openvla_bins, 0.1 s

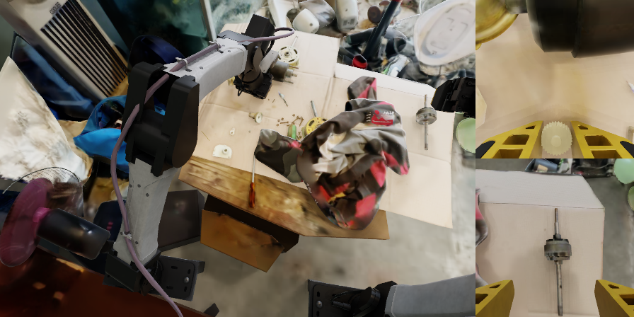R 470 -122 518, 23 -20 95, 96 23 -18, 58. L 59 -202 724, 23 7 97, 88 41 -24, 17. Camera 618, -8 -37 -92

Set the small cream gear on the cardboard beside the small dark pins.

128 128 128 128 128 128 159 128 128 128 128 128 128 9
